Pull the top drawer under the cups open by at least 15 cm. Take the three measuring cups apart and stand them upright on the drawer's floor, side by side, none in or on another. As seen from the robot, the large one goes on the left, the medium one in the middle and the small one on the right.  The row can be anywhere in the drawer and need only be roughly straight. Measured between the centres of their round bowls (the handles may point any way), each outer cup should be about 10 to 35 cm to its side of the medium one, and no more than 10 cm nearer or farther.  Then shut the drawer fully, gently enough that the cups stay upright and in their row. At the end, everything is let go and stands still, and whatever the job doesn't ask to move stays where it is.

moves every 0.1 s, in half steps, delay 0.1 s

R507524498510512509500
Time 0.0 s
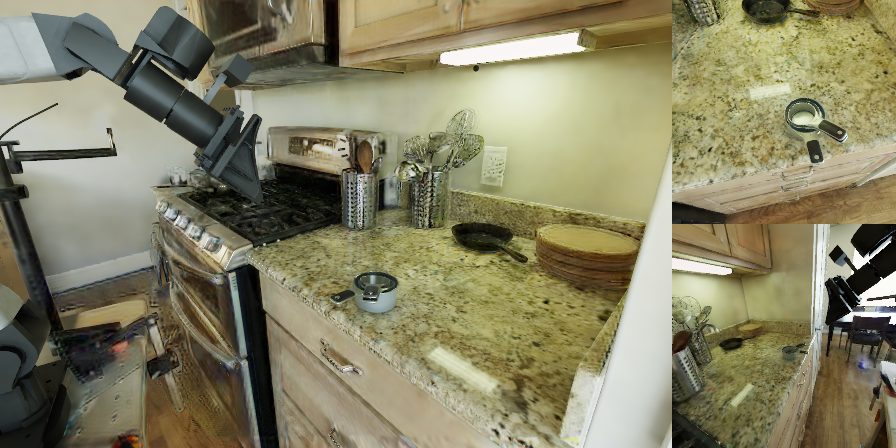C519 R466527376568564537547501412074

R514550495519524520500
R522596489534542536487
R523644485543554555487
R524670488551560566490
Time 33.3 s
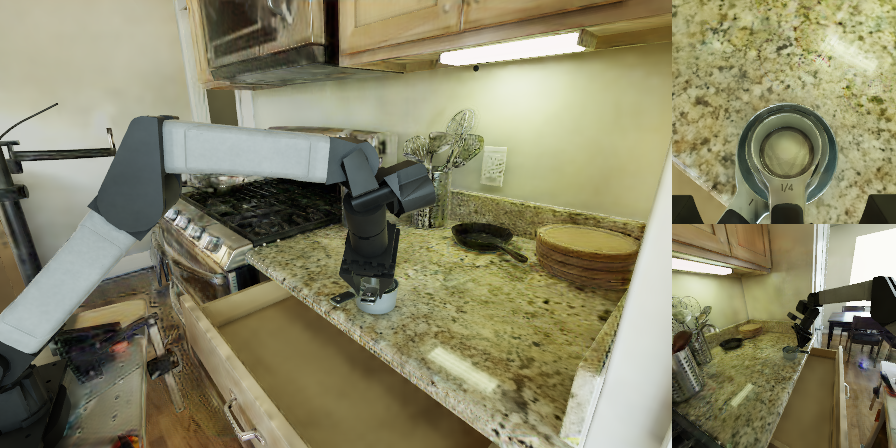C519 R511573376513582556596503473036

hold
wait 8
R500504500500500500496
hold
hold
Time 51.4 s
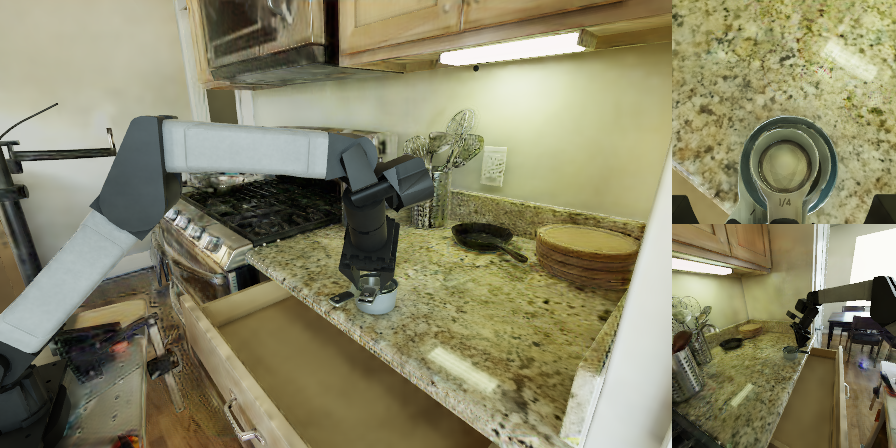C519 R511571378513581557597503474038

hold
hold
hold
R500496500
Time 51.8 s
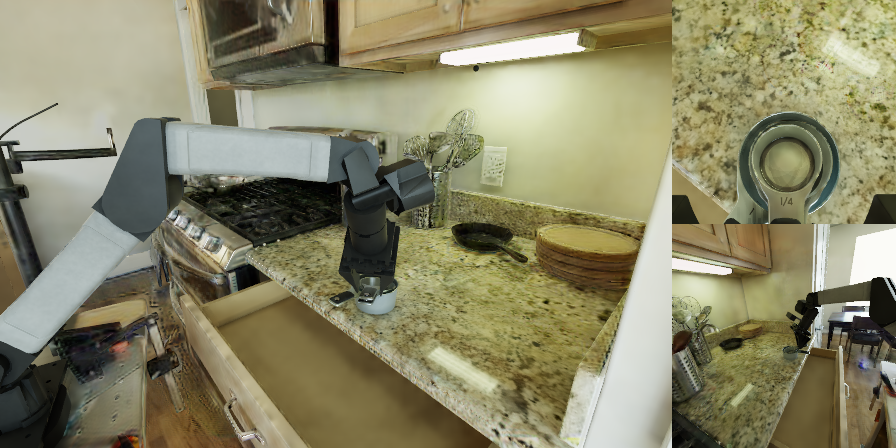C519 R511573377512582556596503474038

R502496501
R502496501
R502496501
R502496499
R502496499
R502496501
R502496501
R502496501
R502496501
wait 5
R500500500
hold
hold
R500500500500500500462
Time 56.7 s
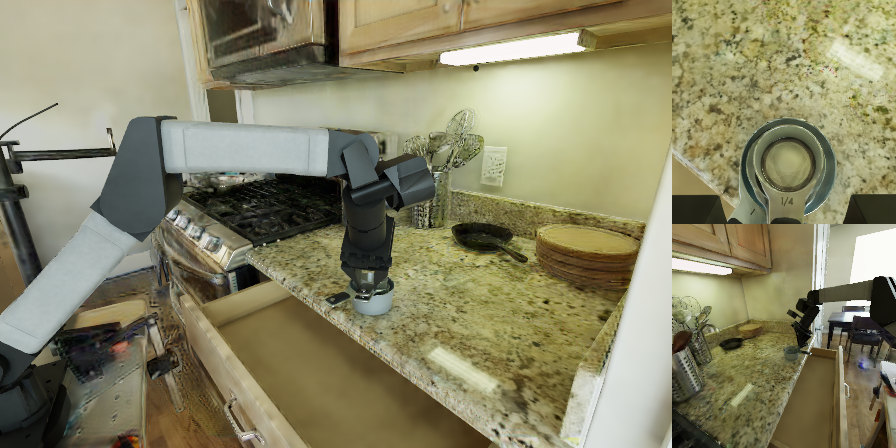C519 R510569377511580559597505474022

R505480504504500495490
R501492502
hold
hold
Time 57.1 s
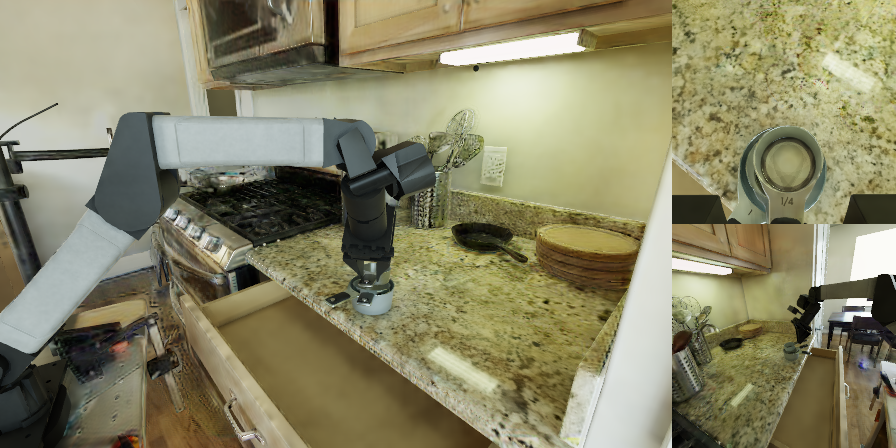C519 R511566378514578561597503475022

hold
R498480499
R496458499
R497446489501512498490
R501458482501522498490
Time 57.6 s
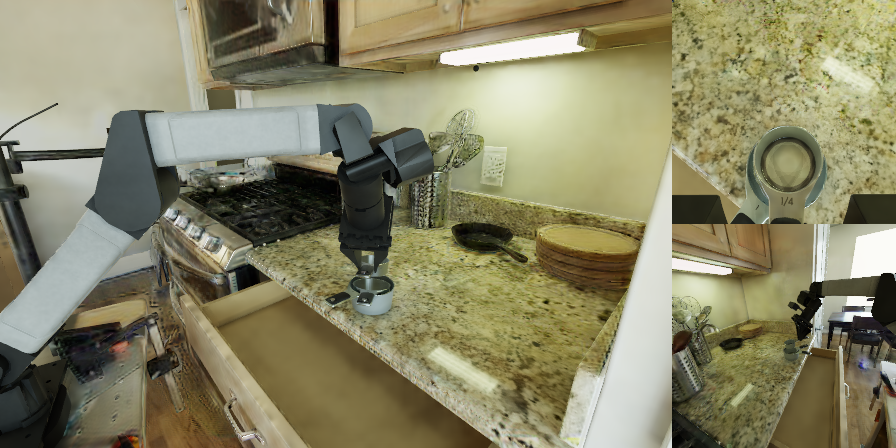C519 R511559378515578561597501474022

R492492467499548504490
R485510455498572506490
R476528444499588512490
R472538436500596516490
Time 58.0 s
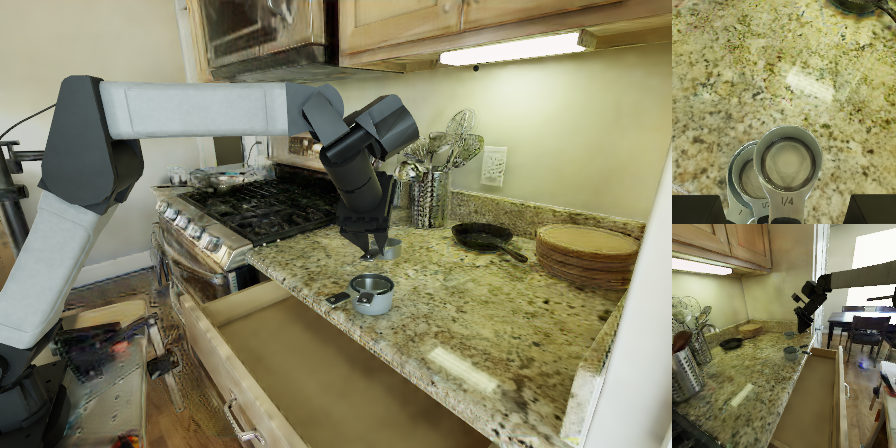C519 R513552375535573558589492455022

R475546433502602517490
R477552432502604517490
R477552432502604515490
R479550432501606511490
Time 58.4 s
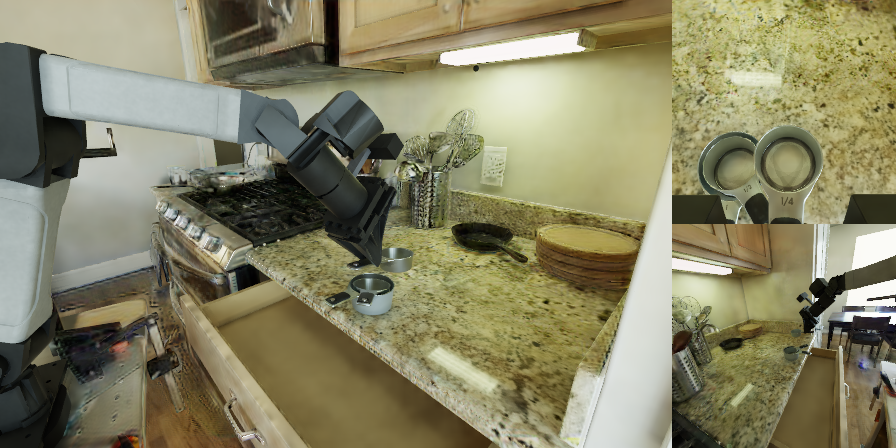C519 R511554367558571539560494420022

R481546435500606508490
R479544438501604504490
R483544441501604502490
R481546439500604500490
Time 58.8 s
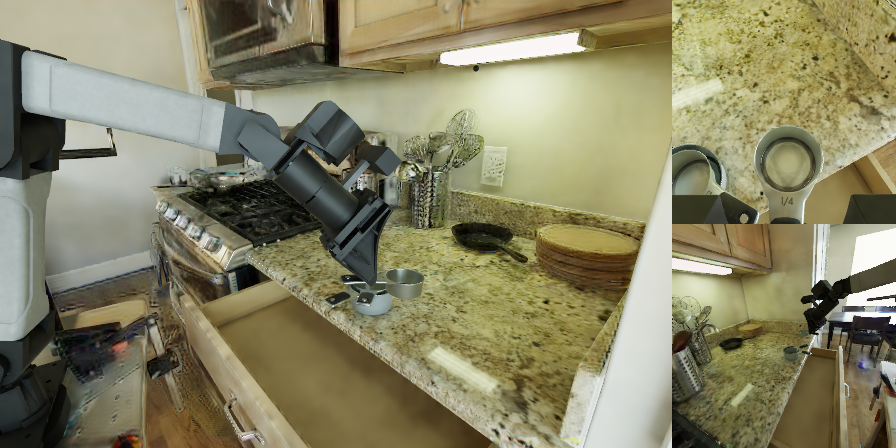C519 R510557358569572509516496401022

R483546441499606498490
R480552443499606498490
R481560447499604498490
R492562452497604495490
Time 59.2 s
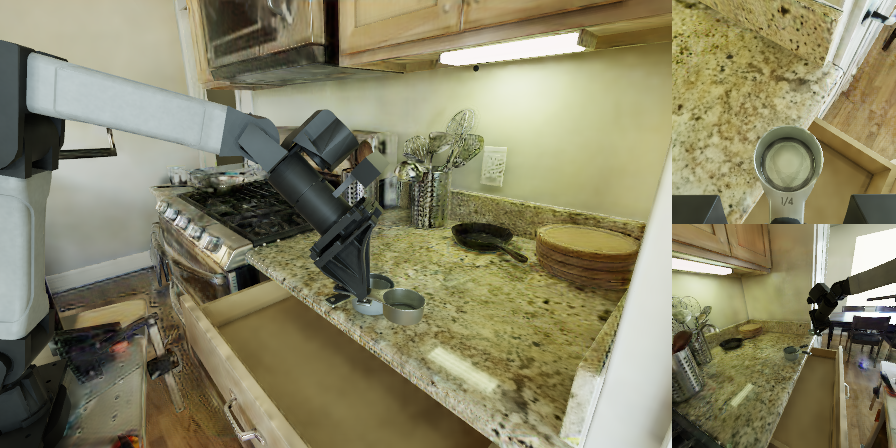C519 R507558351567570476468498405022

R500574454497588495490
R506580456496570491490
R502614461496546493490
R497650464494528498490
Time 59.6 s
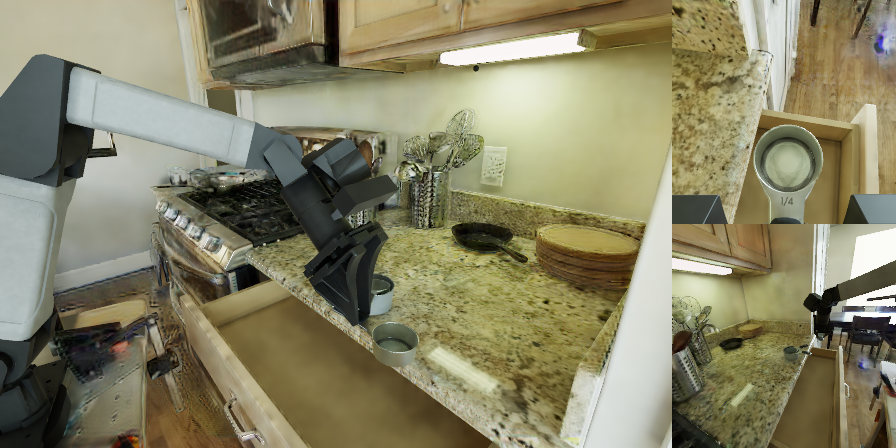C519 R507565345555569453434502425022

R482692468491516510490
R467718470490510522490
R461716475489508524490
R462702479490506520490
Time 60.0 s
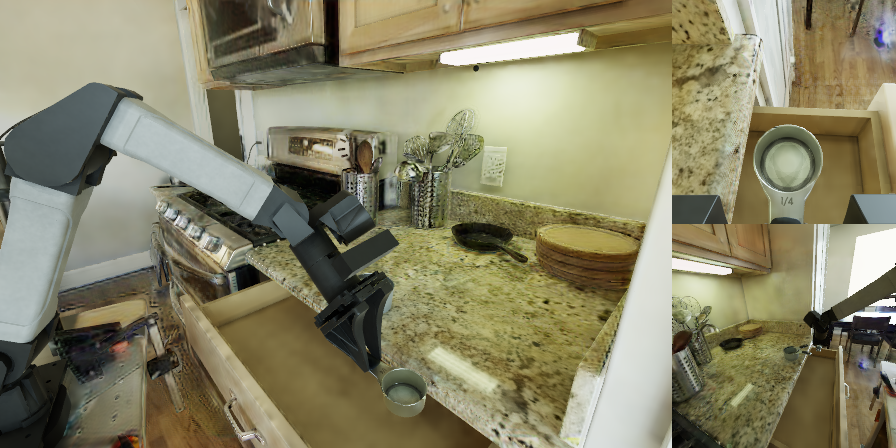C519 R510582344556566450429507430022

R464664480491506518490
R460636479491506518490
R462606479491506516490
R466590480492506514490
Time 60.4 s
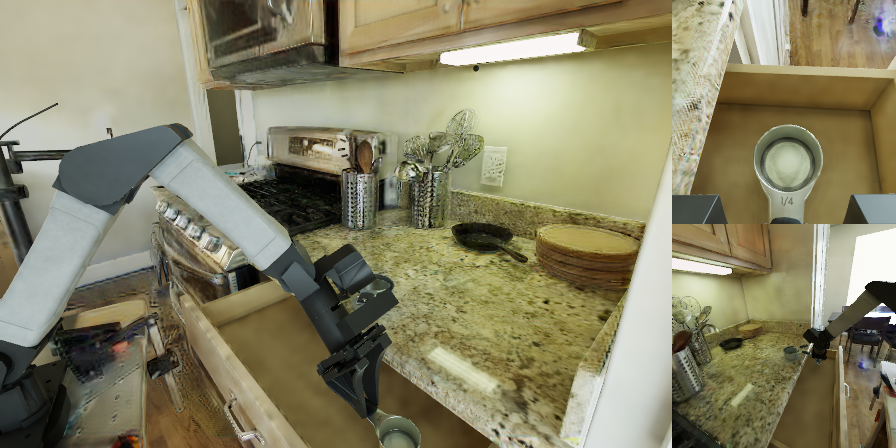C519 R510605344554567449429504430022

R464576480492506514490
R462568479492506514490
R462560479492506514490
R462558479492506514490
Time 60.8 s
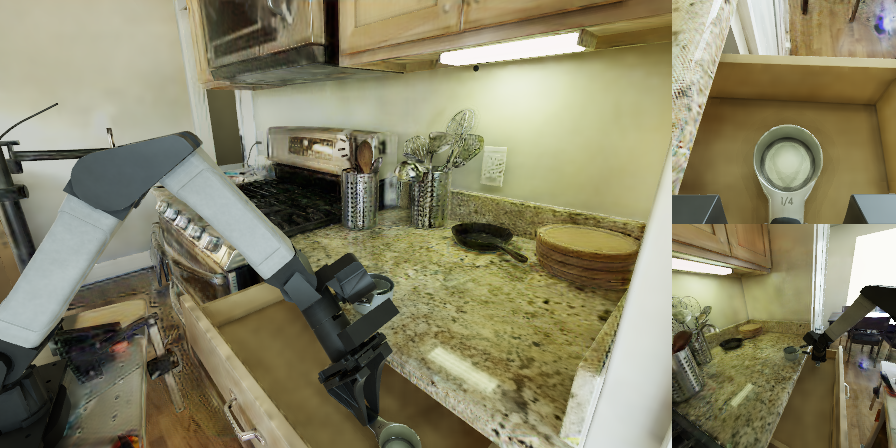C519 R510608344554567449429504430022

R462558479492506514490
R462558479492506514490
R465552482492504512490
R478532488494504507490
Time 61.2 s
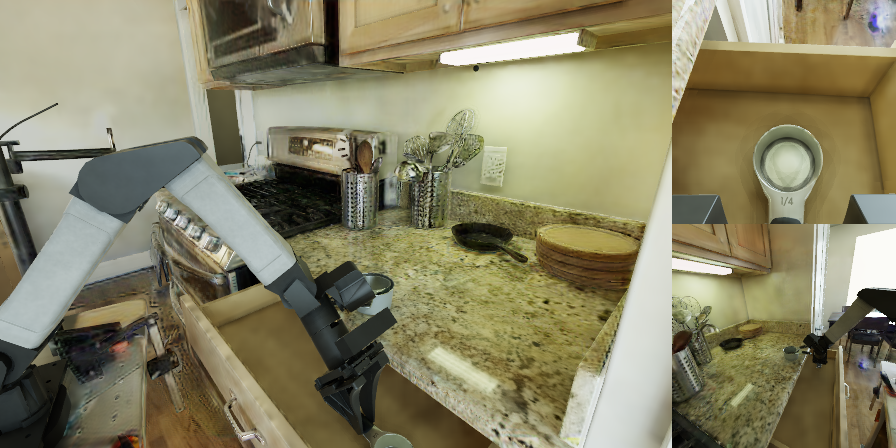C519 R507613342551568447428500431022

R491510494
hold
hold
hold
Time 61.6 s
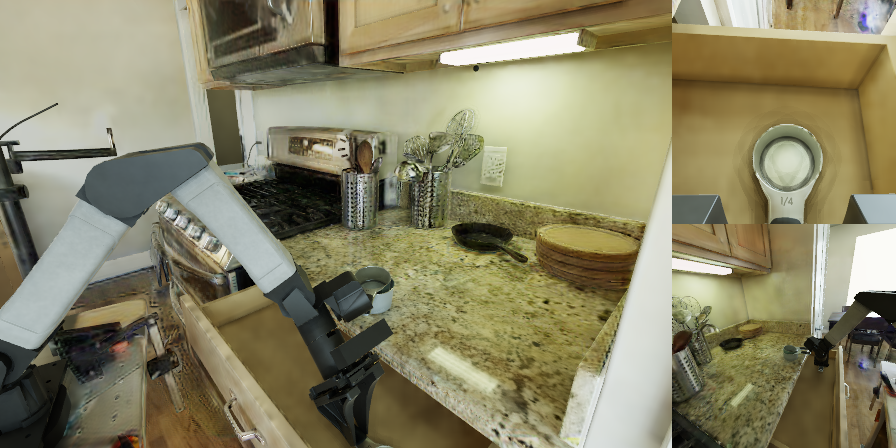C519 R505615341549568445427498432022

hold
R499500502500498500534
R499500502500498500534
R499500502499498502530
R499500502501498502509
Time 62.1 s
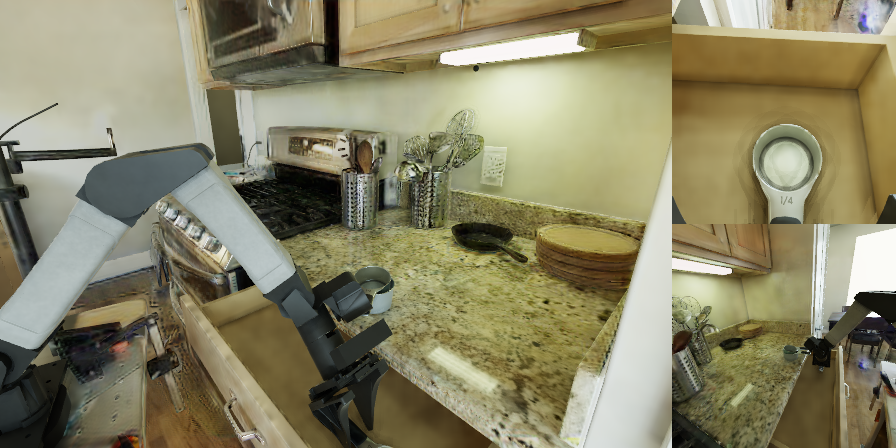C519 R505615341549568445427498432051

hold
hold
hold
hold
hold
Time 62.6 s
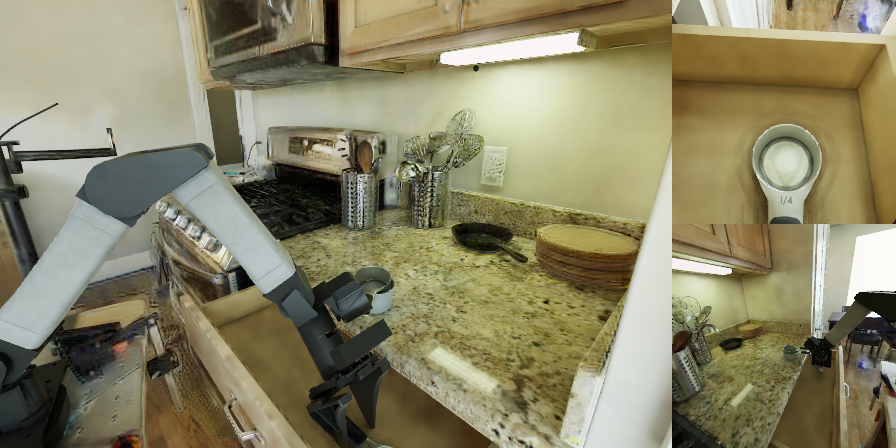C519 R505615341549568445427498432055

R503500503
R505480505
R509462506
R515412506
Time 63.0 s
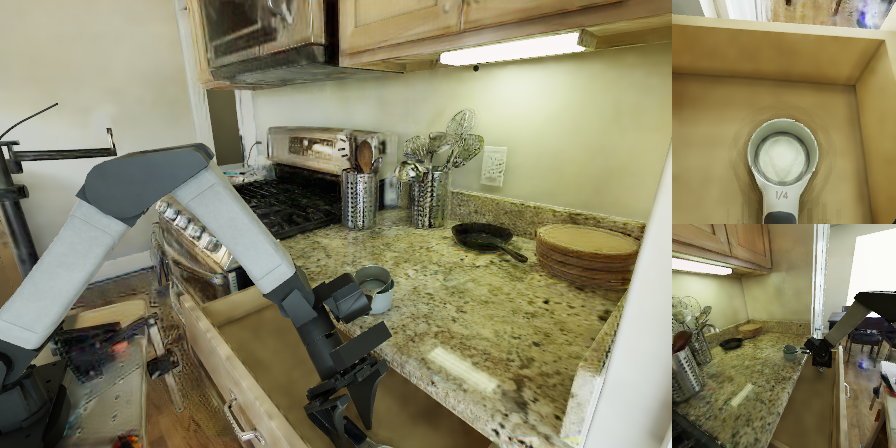C519 R503616340546570445427495432055

R528360510503500488500
R542310514503500480500
R554282515505502472500
R549280518505502472500
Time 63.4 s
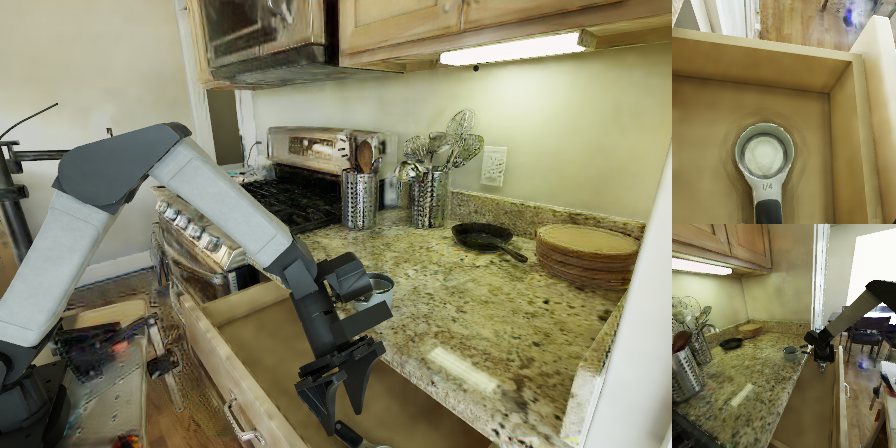C519 R500606340541572444428487432055

R536292518504502476500
R529340522505484483500
R526378528504466485500
R514414531504436495500
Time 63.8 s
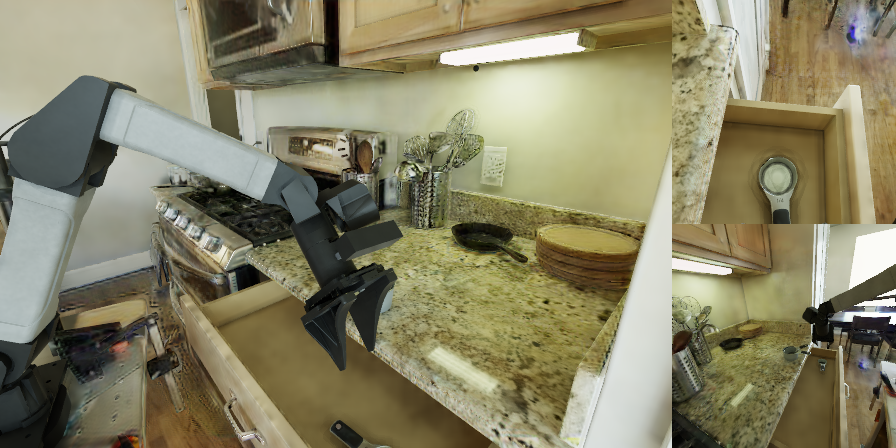C519 R505578341545571445428492431055

R509432534501414502500
R493446533499400512500
R490456530496394515500
R491460533496390514500
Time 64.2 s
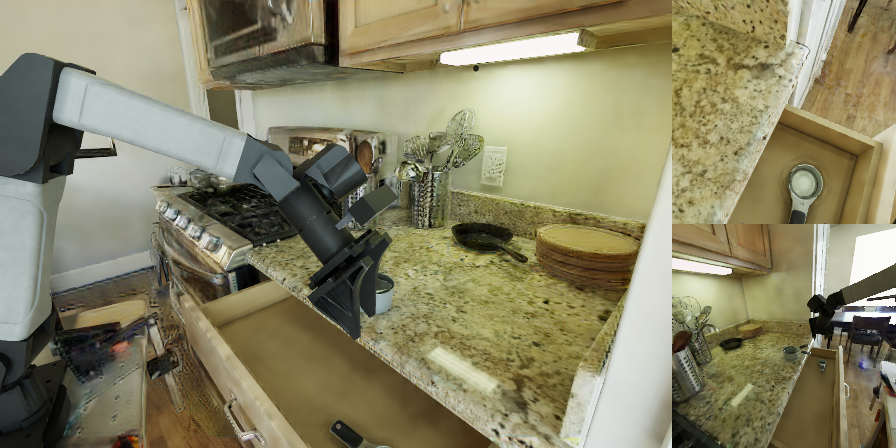C519 R508568346562571466456496410055

R493460540497386512500
R494456546500386508495
R495448548500384506495
R509434552504386499500
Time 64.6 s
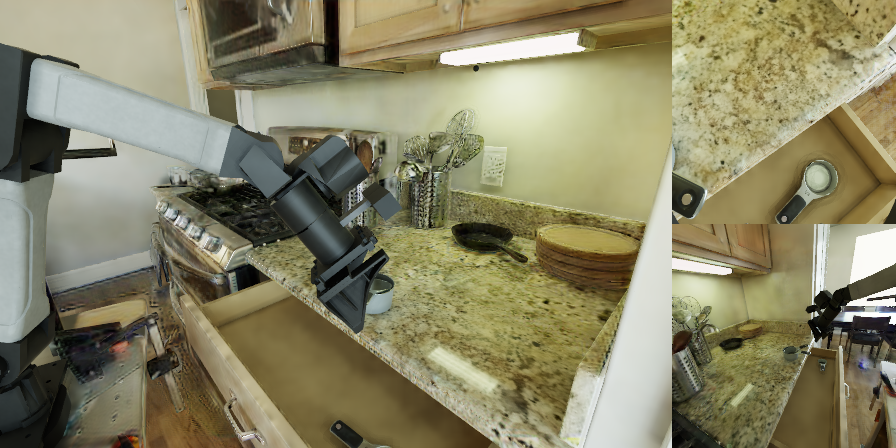C519 R504567350558581503514494401049

R519434553507386496500
R517454550507386498500
R514470547506386500500
R517478544507390498500
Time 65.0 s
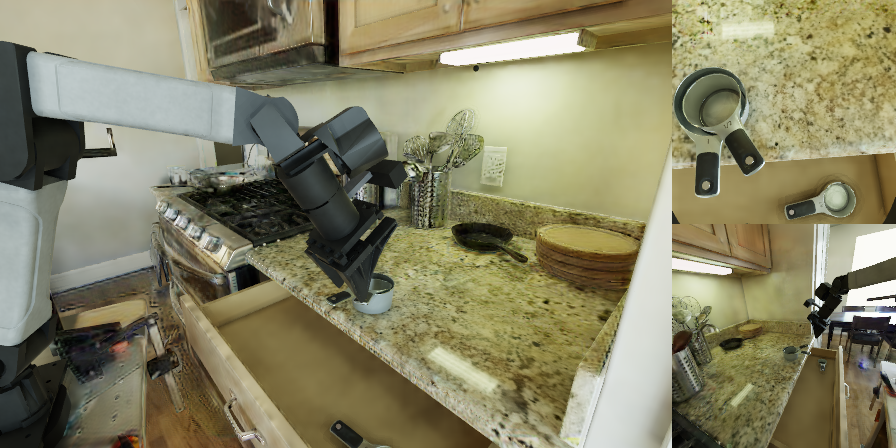C519 R503559355545584531558499419049

R522476541508394492500
R532488544509426484500
R537502545508454479500
R524502534504476485500
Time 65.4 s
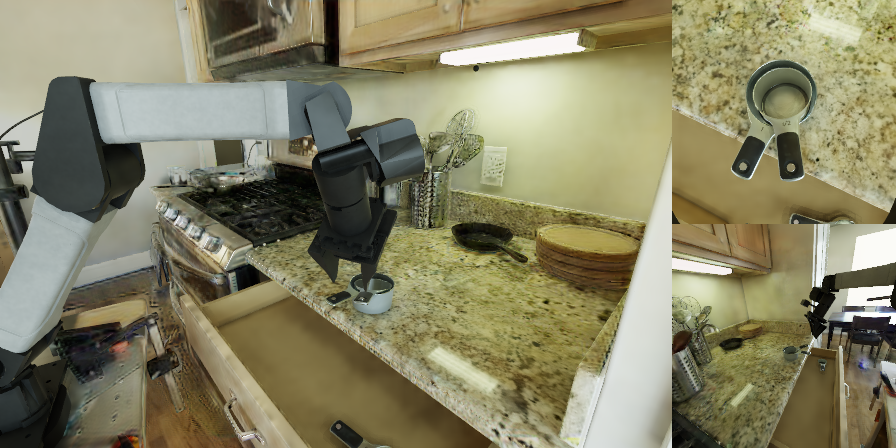C519 R503559361516584552591508459049

R518496524501488488500
R514490518501492490500
R513488514500496492500
R511488511502498492500
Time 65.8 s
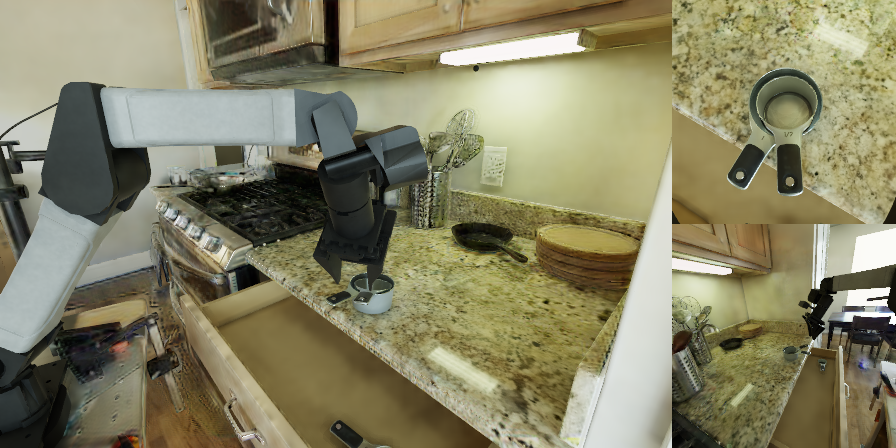C519 R504560362515583553593506465049

R511488511502498492500
R508490508502498494500
R504492507
R503494503
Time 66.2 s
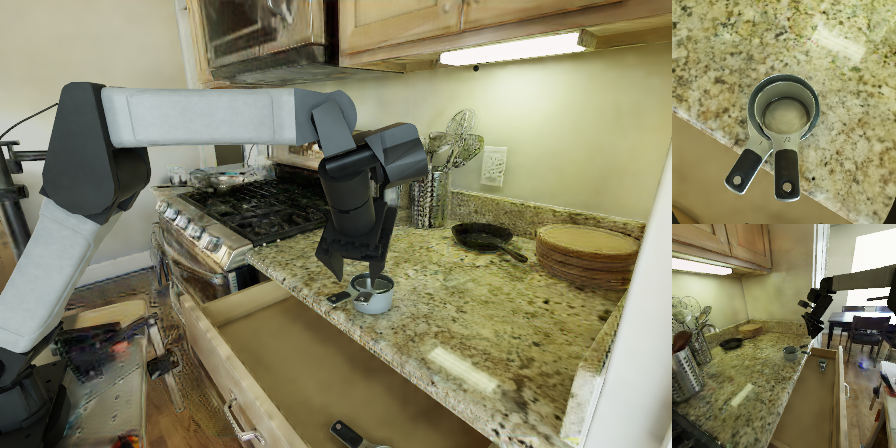C519 R505559364516583554594504466049

hold
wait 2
R505514514
R510530525500498500500
R508552539499498504495
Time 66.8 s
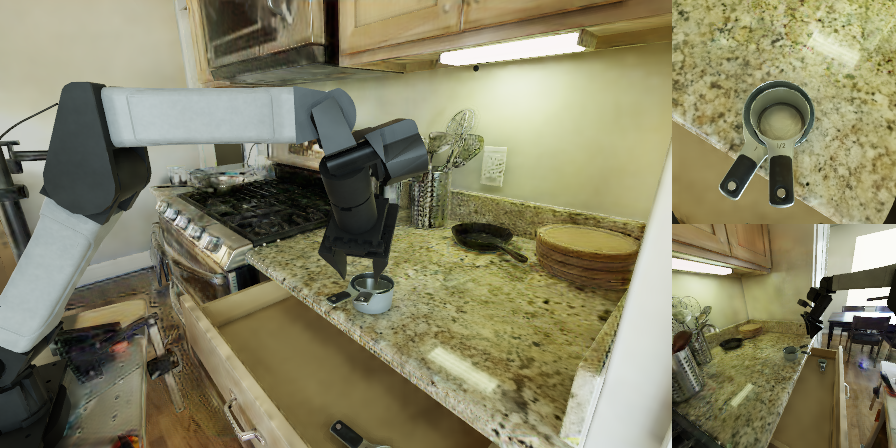C519 R507559365519581555594500467049

R500574546499498510495
R492586535498502516500
R486586521497504518500
R484572504496506515500
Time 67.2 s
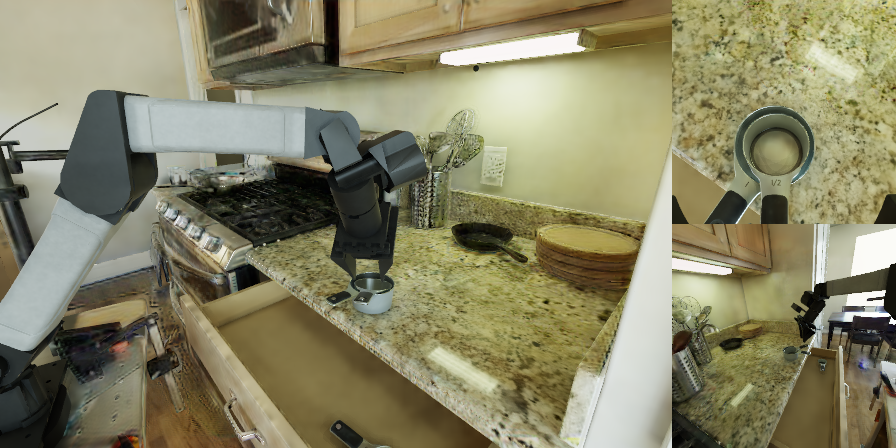C519 R510565373520580556595497470044

R485560494496506514500
R484548491496506514500
R484538491494506513500
R484532491495504511500
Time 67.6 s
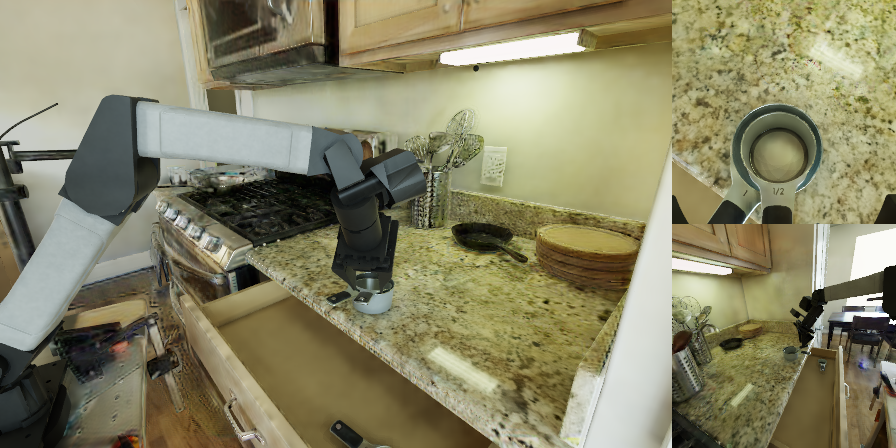C519 R510569374519580557595498470044

R486532492495504511500
R486532492495504511500
R486532492495504511500
R488530492495504511500
R491522494496504507500
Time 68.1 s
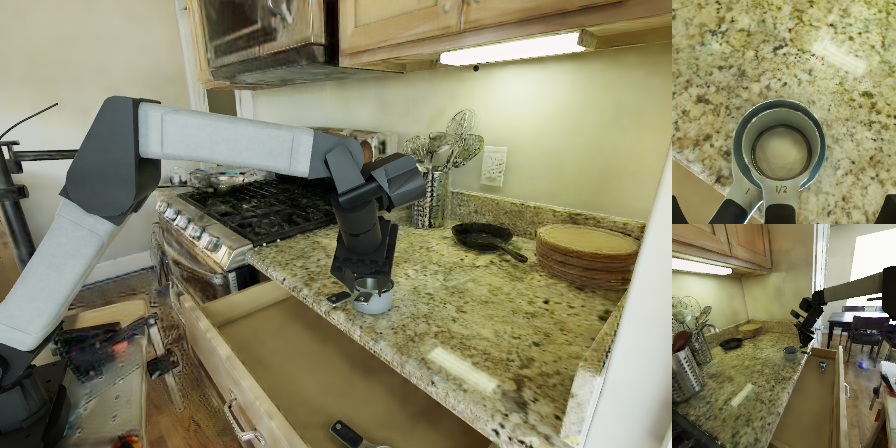C519 R510571374518581556595500469044

R493510496
R496500499
R500494500
R502492501
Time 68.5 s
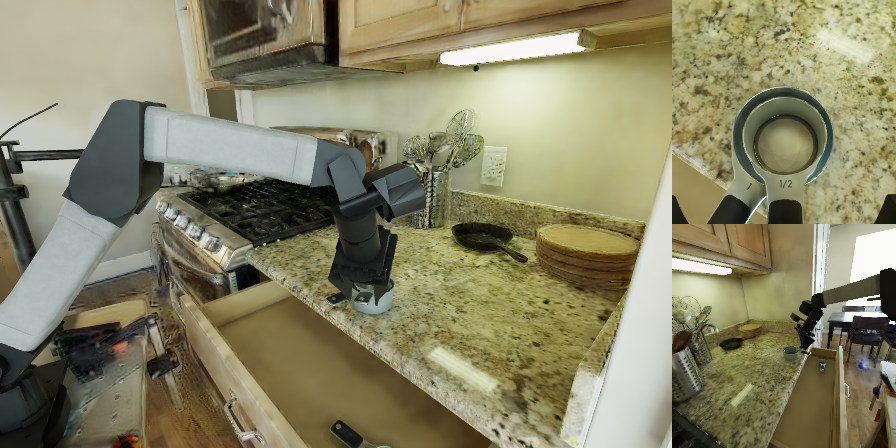C519 R508574373516583554595503467044

R502492501
R502494501
R502494501
R502494501
R502494501
R502494501
R502494501
R502494501501498498460
R502494501501498498460
R502494501502500499472
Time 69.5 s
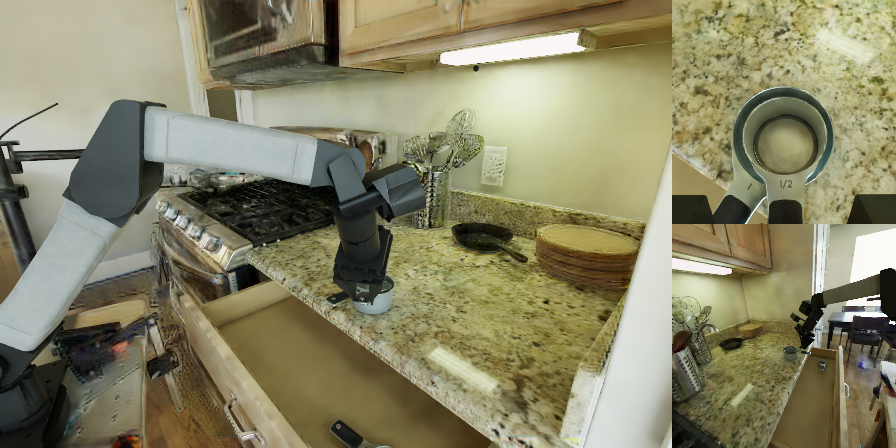C519 R508574373516583554594503467026

R502494501502500499478
R502494501501500498478
R502494501501500498478
R502494501
R502494501
R502496501
R502494501
R500468500507500498490
R501440498512500495490
R501400498519500493490
R506364500526500486490
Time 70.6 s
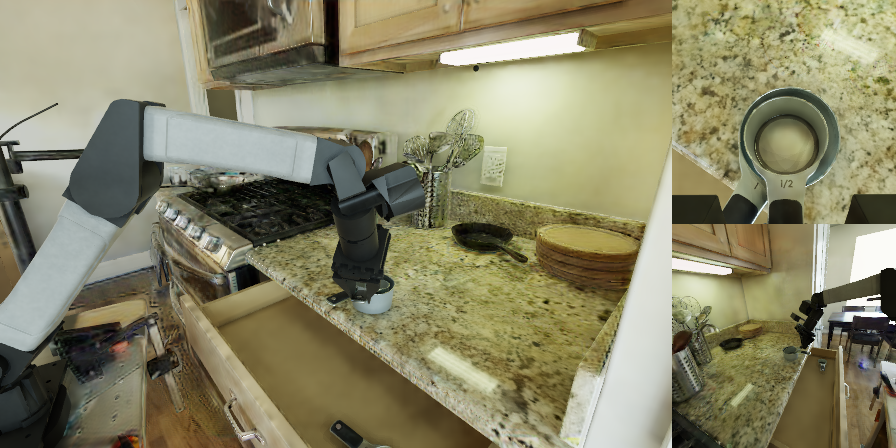C519 R507572373514582555595506468023

R503364497526512482490
R494382498524524482490
R472428505516552488490
R449478505512578501490
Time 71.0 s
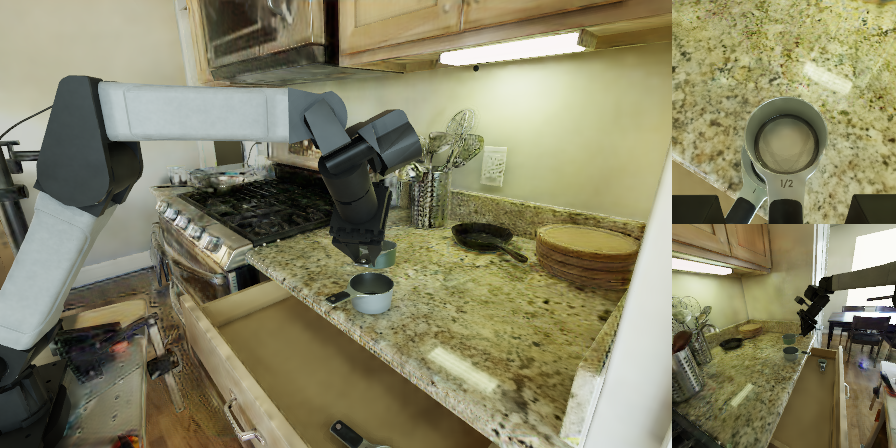C519 R509554373528573562592497462023

R434520501508598515490
R427540501506608522490
R433544494505614520490
R442538484503620513490
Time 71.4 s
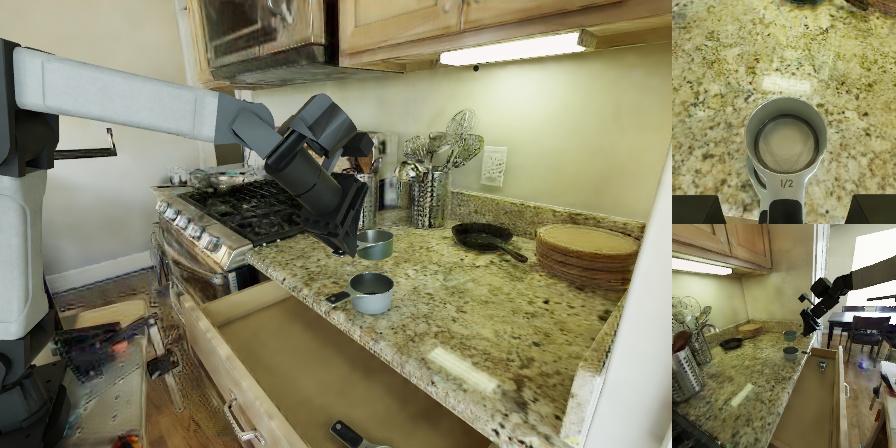C519 R500554376553570549569498428023

R451530476502622509490
R454526473501624502490
R460524472501626498490
R460526471499626496490
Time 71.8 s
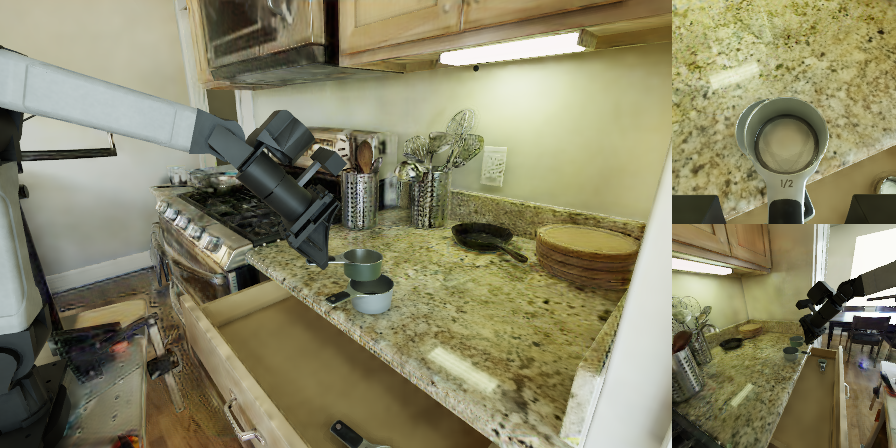C519 R491559378566574516523500403023

R467528470500626492490
R478530475499624487490
R494530484499620481490
R504528493501614475490
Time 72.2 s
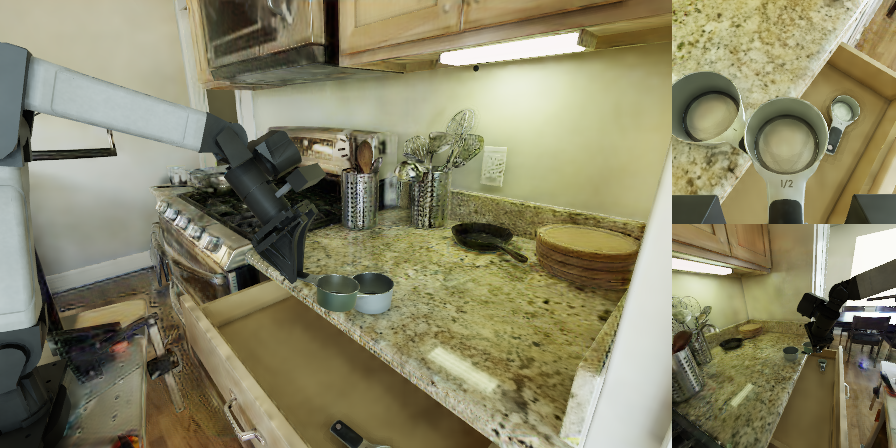C519 R480565375558577474467493406023

R503558503504584472490
R499592510506554471490
R493632504503530482490
R484668491497516497490
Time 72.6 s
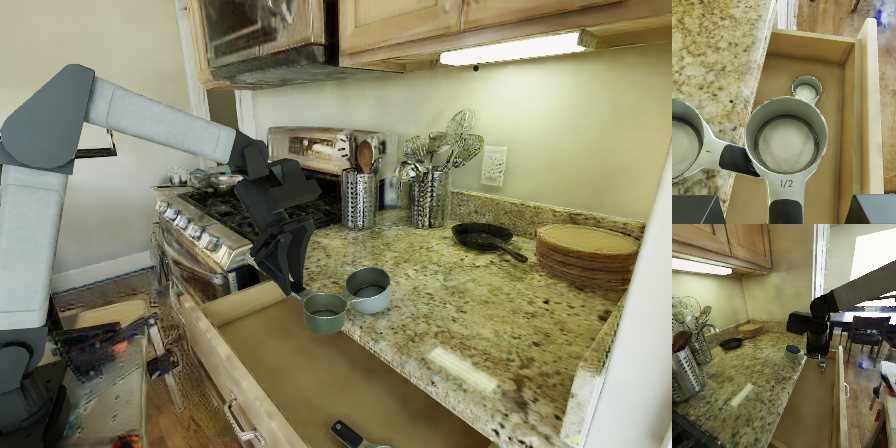C519 R480571376552572454434499425023

R484684483491510504490
R481682478488506507490
R481644478488504507490
R483608479490502506490
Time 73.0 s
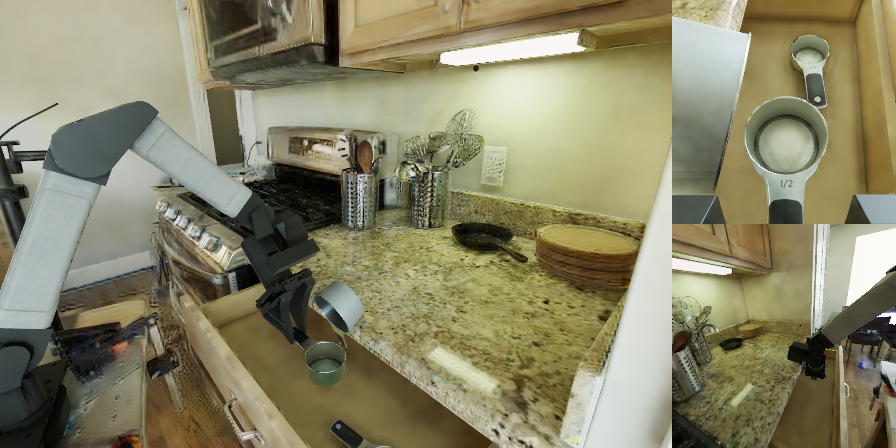C519 R479600377551572453430503429023

R486572482491502504490
R493552488491500502490
R494536486491500502490
R490528485491500502490
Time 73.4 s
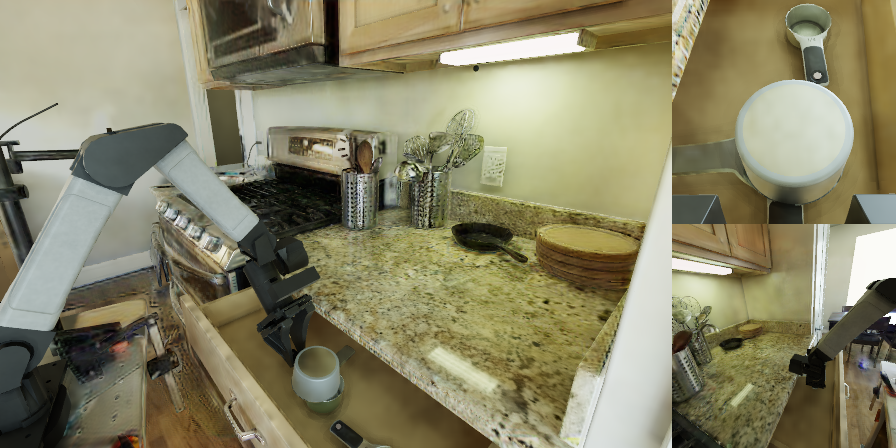C519 R478611377550572452430502429023

R488520482491502502490
R488520482491502504490
R488520482491502504490
R488520484491500504490
